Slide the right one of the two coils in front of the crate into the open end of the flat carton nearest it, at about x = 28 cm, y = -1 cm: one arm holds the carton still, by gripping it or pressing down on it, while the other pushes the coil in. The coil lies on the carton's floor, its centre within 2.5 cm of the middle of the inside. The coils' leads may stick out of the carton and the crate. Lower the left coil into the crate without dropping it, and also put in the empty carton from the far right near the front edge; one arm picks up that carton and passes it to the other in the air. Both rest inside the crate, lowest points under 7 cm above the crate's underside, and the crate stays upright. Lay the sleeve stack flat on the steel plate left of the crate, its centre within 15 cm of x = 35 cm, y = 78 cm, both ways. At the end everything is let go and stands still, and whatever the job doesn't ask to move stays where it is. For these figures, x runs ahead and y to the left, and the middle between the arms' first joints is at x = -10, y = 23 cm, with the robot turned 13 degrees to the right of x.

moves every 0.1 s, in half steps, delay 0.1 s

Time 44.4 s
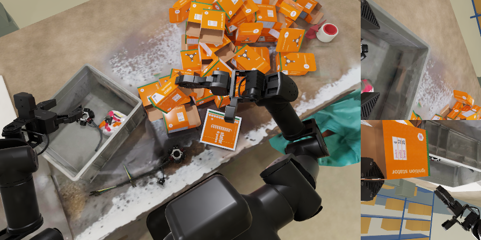C572 R495673343407529522469405495001e612700287 L396696334520566572597498475097e401674212

L625468485505534489493
L634466485505536489500
L634468485505536489500
L636468486507538490500
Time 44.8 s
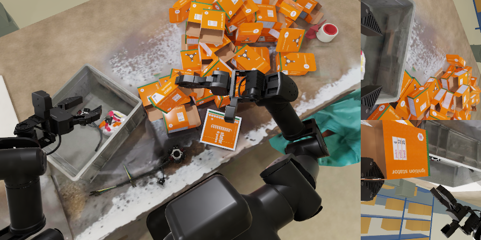C572 R495673343407529522469405495001e612700287 L424689330544561566586491450085e401675213

L637468484507538490500
L637466484505536489500
L637464484505538489500e523516544
L633468487506538487500e527516549
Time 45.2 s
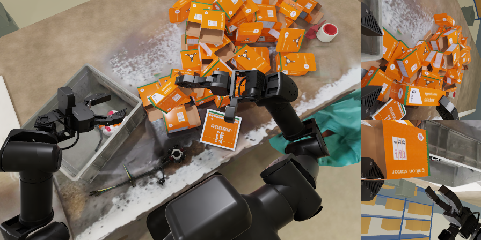C572 R495673343407529522469405495001e612700287 L452682327565554553569488428085e404677219

L630470490506536487500
L605498504503522493500
L582516520501508498500
L567534526
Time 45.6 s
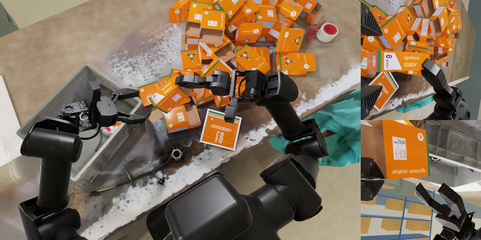C572 R495673343407529522469405495001e612700287 L474680328576549543556487418085e410680228

L564538529
L549534524
L536526517
L517516511500500500460
